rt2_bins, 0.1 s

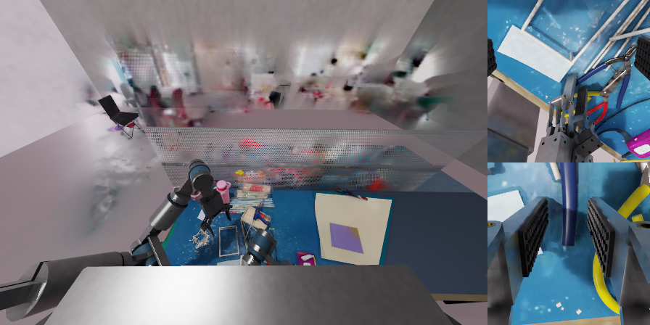R 236 -31 21, 20 -3 -98, -13 -99 0, 29. L 339 105 201, -13 -15 -98, 71 -71 1, 92. Base. Camera 52 4 866, 75 -1 -66, -1 -100 0

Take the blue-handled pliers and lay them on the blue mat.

0 128 128 127 128 128 128 173 128 128 128 128 128 128 1 128 128 128
